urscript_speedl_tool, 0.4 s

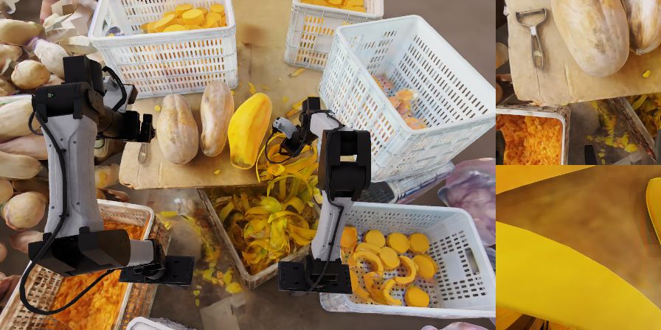R 143 810 553, -39 90 21, 54 3 84, 39. L -287 542 416, 4 90 44, 100 -1 -6, 98. Camera 1214, 1 86 51, 100 -1 0

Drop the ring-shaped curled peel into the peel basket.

speedl(in_tool([-0.002, -0.003, 0.001, 0.02, -0.01, 0.00]), a=5) # right
rq_move(187) # right
speedl(in_tool([0.000, 0.000, 0.000, 0.00, 0.00, 0.00]), a=5) # left
rq_move(0) # left
